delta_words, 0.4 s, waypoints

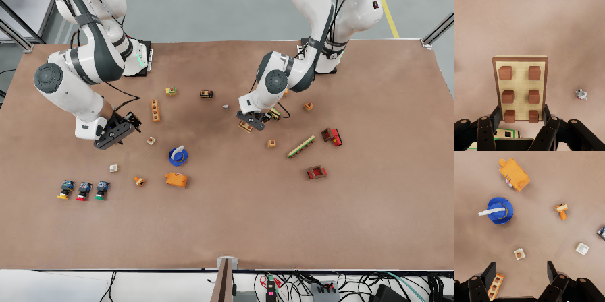R -390 720 317, 7 100 1, -81 6 -59, 78. L 99 850 474, -11 97 21, -85 -20 48, 64. Camera 928, -2 94 33, 100 2 0

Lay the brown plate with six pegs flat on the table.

R right 1 down 6 near 10 tipnear 1 tipleft 4 close 1 L right 17 down 41 near 7 tipaway 1 tipright 13 close 40
